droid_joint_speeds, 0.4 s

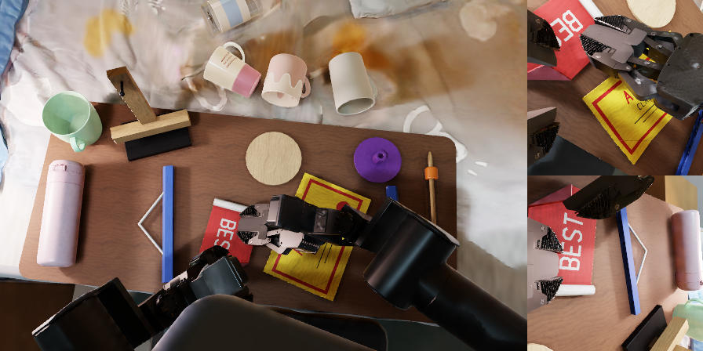R joints -17 -34 58 -112 -7 33 34, 284 71 89, 4 75 -66, 100 -6 0, 0. L joints 26 39 -33 -150 -1 71 -11, 189 75 106, 32 -41 -85, -81 -58 -3, 49. Camera 164 24 925, 26 3 -97, 10 -99 0

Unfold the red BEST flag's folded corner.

[0.00, 0.00, 0.00, -0.01, 0.00, 0.01, 0.00, 1.00, 0.09, -0.01, -0.05, 0.01, -0.04, -0.06, 0.08, 0.41]
